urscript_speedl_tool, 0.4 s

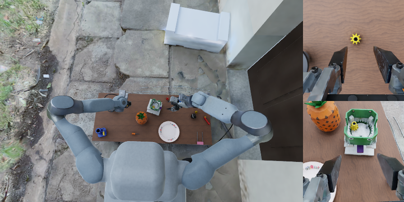R 120 1177 351, -56 82 13, 22 0 98, 54. L -205 1299 400, 1 97 26, 100 0 -4, 38. Camera 1529, 0 95 31, 100 0 0

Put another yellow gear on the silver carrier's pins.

speedl(in_tool([0.000, 0.000, 0.000, 0.00, 0.00, 0.00]), a=5) # right
rq_move(117) # right
speedl(in_tool([0.000, -0.004, 0.004, 0.00, 0.00, 0.00]), a=5) # left
rq_move(159) # left
